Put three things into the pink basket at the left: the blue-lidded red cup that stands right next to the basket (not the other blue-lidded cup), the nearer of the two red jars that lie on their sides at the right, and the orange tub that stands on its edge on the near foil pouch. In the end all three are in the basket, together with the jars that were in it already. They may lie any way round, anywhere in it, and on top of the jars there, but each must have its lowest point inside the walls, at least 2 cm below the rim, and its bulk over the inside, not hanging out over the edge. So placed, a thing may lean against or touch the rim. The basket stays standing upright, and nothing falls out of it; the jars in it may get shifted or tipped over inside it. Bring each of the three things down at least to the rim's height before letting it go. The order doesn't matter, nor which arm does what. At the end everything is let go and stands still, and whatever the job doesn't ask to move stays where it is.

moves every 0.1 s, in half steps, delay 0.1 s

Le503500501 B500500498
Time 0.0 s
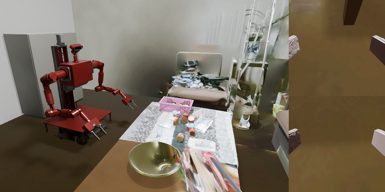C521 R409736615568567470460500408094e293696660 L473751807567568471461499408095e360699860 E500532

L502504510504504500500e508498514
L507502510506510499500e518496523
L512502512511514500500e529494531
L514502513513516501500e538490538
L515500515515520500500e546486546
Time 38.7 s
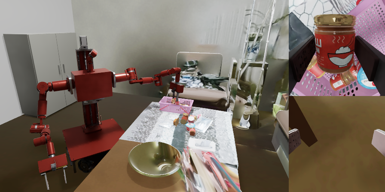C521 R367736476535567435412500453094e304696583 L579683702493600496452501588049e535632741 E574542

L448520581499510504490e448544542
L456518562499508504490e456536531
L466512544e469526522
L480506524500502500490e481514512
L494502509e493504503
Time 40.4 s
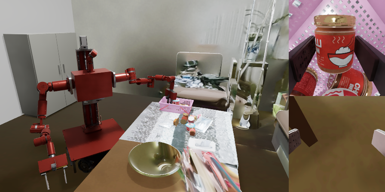C521 R367736476535567435412500452094e304696583 L568710719491599496460500591049e519639756 E574542

hold
hold
hold
hold
L502498500500500500514
L502498500500500500514
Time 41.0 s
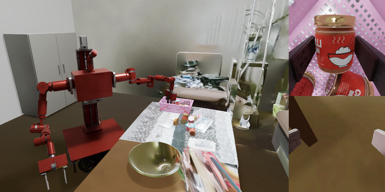C521 R367736476535567435412500452094e304696583 L568711720491599496460500591053e518639757 E574542

L500488500500500500510
L500478500
L502476500
L502476500
L500474500
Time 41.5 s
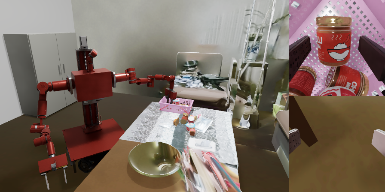C521 R367736476535567435412500452094e304696583 L568707720491599495459500591063e518639757 E574542

L500474500
L500476500
L500474500
L502474500
L502474500
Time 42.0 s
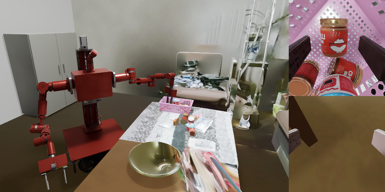C521 R367736476535567435412500452094e304696583 L568700720491599495459500591063e519638756 E574542

L500476498
L500476498
L500474500
L500474500
L500476500
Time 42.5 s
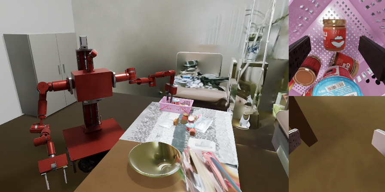C521 R367736476535567435412500452094e304696583 L568693720491599496459500591063e521637755 E574542

L502476500
L502486500
hold
hold
hold
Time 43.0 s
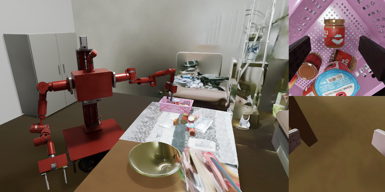C521 R367736476535567435412500452094e304696583 L568690720491599496459500591063e522636754 E574542

L504500493e505498497
L511500476500496500500e515492489
L520498453500492500500e529486478
L528498430502490498500e540480466
L532498409502488498500e549476453
L534500393502484498500e556470443
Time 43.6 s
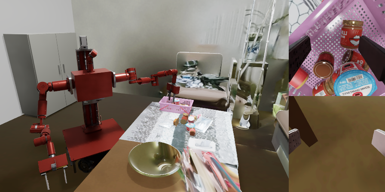C521 R367736476535567435412500452094e304696583 L573689708491600496453499588063e529633748 E574542

L530502382503482497500e555466434
L524502372503480497500e555466426
L515504368502478498500e553464417
L507506366503478497500e546464412
L498508369505478497500e541464407
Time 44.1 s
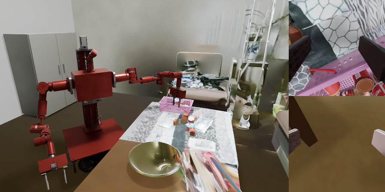C521 R367736476535567435412500452094e304696583 L580690675495600497435499576063e543624729 E574542

L492510376503478497500e533464407
L487510382503480497500e524466411
L483510400503480497500e516472418
L482512414501482496500e509478430
L482510431501486496500e505482442
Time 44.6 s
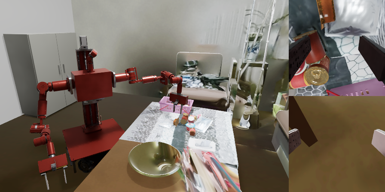C521 R367736476535567435412500453094e304696583 L577693642498600499420499559063e551615705 E574542

L486506452502490498500e502486455
L492504472500494498500e502492474
L496502489e500498492
hold
hold
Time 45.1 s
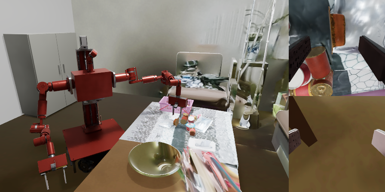C521 R367736476535567435412500453094e304696583 L574694634500600500417500555063e552613697 E574542

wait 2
L496510499
L490522498502496500500
L490526498
L490526498500496500500
L494526499
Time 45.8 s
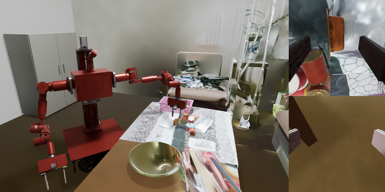C521 R367736476535567435412500453094e304696583 L573698634500600500415500553063e552614697 E574542

L498526502
L500528502
L500528500
L500526500
L500522500
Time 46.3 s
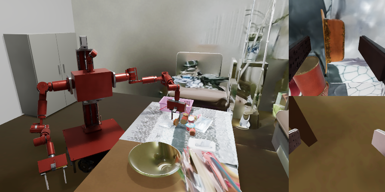C521 R367736476535567435412500453094e304696583 L572706634500600500415500552063e552616696 E574542

L500518500
L500514500
L500508500500500502460
L500502500500500502460
L498500500500500500460
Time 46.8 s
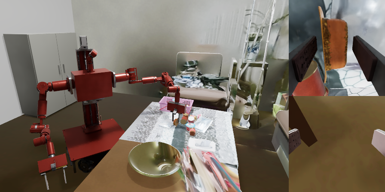C521 R367736476535567435412500453094e304696583 L573709634499600500415499552039e552617696 E574542

L498500500500500500470
L500500500500500500472
L500500500500500500472
L500500500500500500472
L500488500
L500476500
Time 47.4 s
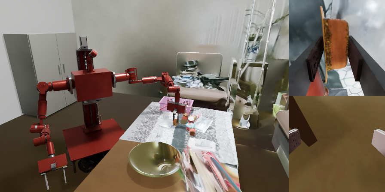C521 R367736476535567435412500453094e304696583 L572709634499600500415499552029e552617696 E574542

L500474502
L500474500
L500474498
L500474500
L500474500
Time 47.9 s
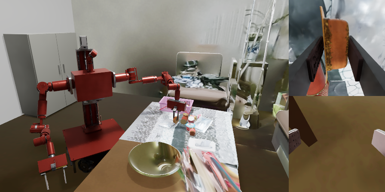C521 R367736476535567435412500453094e304696583 L572702634499600500415499553029e552615696 E574542

L500474498
L500472500
L500472500
L502474498
L502474498
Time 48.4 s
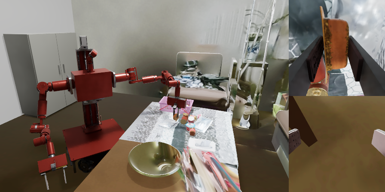C521 R367736476535567435412500453094e304696583 L572695634499600500415499553029e552613697 E574542

L500472500
L500474500
L500474500
L500474500
L500486498
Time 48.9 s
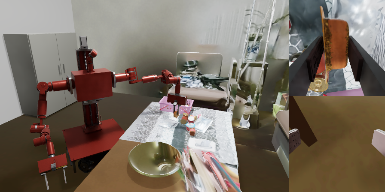C521 R367736476535567435412500453094e304696583 L572689634499600500415499552029e551611697 E574542

L500496498
hold
hold
L503498507e499502504
L511494523500506500490e500506518
L519490545500510500490e497514540
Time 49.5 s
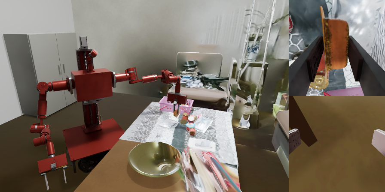C521 R367736476535567435412500453094e304696583 L572687635499600500416499554029e551611699 E574542

L526486569498512500490e495522560
L531484593496514499490e491530580
L533482613496514499490e482536592
L530484629498514500490e473540597
L524486646498516498490e464548603
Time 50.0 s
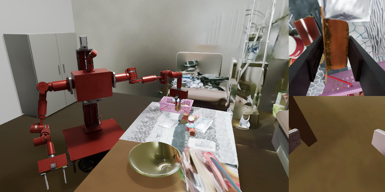C521 R367736476535567435412500453094e304696583 L580683658499600498424501565029e548618717 E574542

L513492658498514498490e453552604
L499496667500512498490e441554602
L486500669500510498490e433556594
L473502664500508498490e429554583
L458508657502506500490e425550572
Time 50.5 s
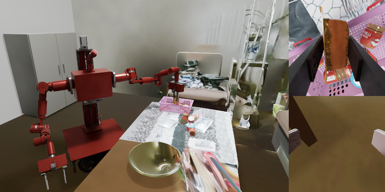C521 R367736476535567435412500453094e304696583 L580681701501600498434503575029e534632742 E574542

L450510639502506502490e428544560
L448510618e435538545
L451508594502502502490e443532535
L459508569e458522524
L475504540e475514513
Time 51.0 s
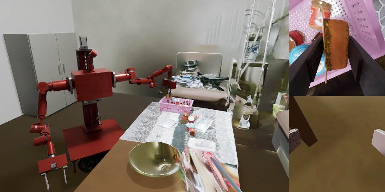C521 R367736476535567435412500453094e304696583 L567683734500600499438501578029e517642756 E574542

L491502514e491504504
hold
hold
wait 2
L502510498e498498502
L511536496502500500490e490496508
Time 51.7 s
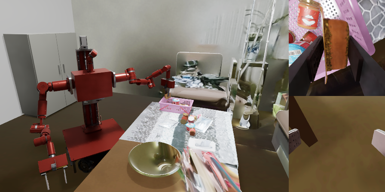C521 R367736476535567435412500452094e304696583 L565684737500600499437501578029e514644758 E574542

L515568495e480492516
L511590496e473490521
L502594500e471490522
L495582503e476490517
L495554505500500500473e483492511
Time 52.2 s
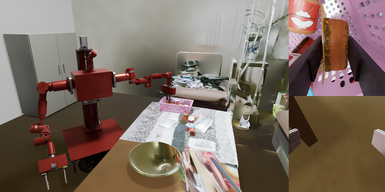C521 R367736476535567435412500452094e304696583 L568703735500600499438500578028e509642762 E574542

L495522503500500500473e493498505
L497526505500500500473e492496507
L497508503e498498502
L497508503
hold
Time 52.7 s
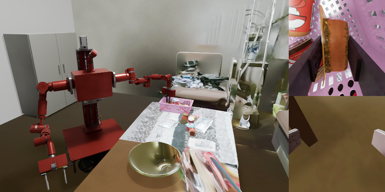C521 R367736476535567435412500452094e304696583 L568708736501600500437501578028e507641763 E574542

hold
hold
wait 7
L497502497500500502517
L497504495500500502517
L497492497500500502511
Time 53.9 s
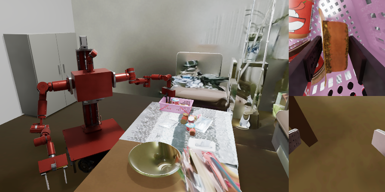C521 R367736476535567435412500452094e304696583 L567708736500600499438500578038e507641763 E574542

L500478500
L500476500
L500476500
L500476500
L500476500
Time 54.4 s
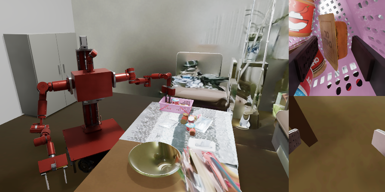C521 R367736476535567435412500452094e304696583 L567703736499600499437500578044e508640763 E574542

L500476500
L500476500
L500476500
L502476500
L502476500
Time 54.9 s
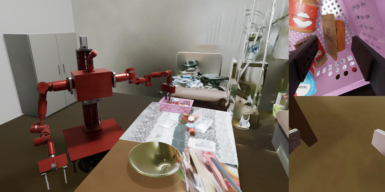C521 R367736476535567435412500452094e304696583 L567697736499600499437500578044e509639763 E574542

L500476500
L500476500500500500540
L500476500500500500540
L500476500500500500534
L500476500500500500514
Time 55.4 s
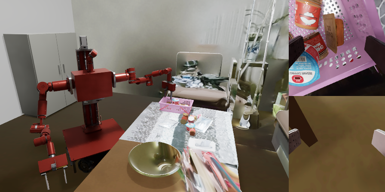C521 R367736476535567435412500452094e304696583 L567690737499600499437500578086e511637762 E574542

L500476500
L500476500
L500488498
hold
hold
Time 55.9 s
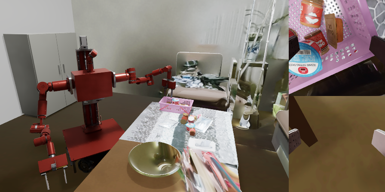C521 R367736476535567435412500452094e304696583 L567685736499600499437500578094e513636761 E574542

hold
hold
hold
hold
hold
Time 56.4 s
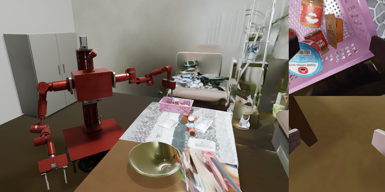C521 R367736476535567435412500452094e304696583 L567685736499600499437500578094e513636761 E574542

hold
hold
hold
hold
hold
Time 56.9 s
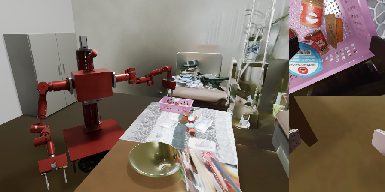C521 R367736476535567435412500452094e304696583 L567685736499600499437500578094e513636761 E574542

hold
hold
hold
hold
hold
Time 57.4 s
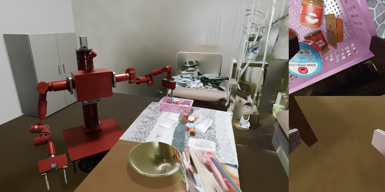C521 R367736476535567435412500452094e304696583 L567685736499600499437500578094e513636761 E574542

done
